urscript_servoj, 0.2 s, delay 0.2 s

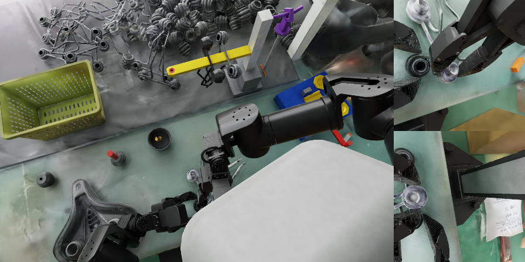R joints -60 -29 103 -103 8 -7 69, 147 3 47, -50 14 -85, 19 98 5, 41. L joints 26 43 -26 -123 -18 14 -49, 162 49 22, 0 -71 -70, -100 5 -5, 41. Camera 152 58 894, 27 -9 -96, -30 -95 0
servoj([-1.0490, -0.5046, 1.7927, -1.8015, 0.1356, -0.1272, 1.2102]) # right
rq_move(142) # right
servoj([0.4560, 0.7518, -0.4578, -2.1413, -0.3078, 0.2396, -0.8517]) # left
rq_move(142) # left

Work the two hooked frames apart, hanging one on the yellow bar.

servoj([-1.0581, -0.5146, 1.7850, -1.8322, 0.1256, -0.1089, 1.2236]) # right
rq_move(255) # right
servoj([0.4671, 0.7628, -0.4479, -2.1783, -0.3029, 0.2658, -0.8583]) # left
rq_move(255) # left
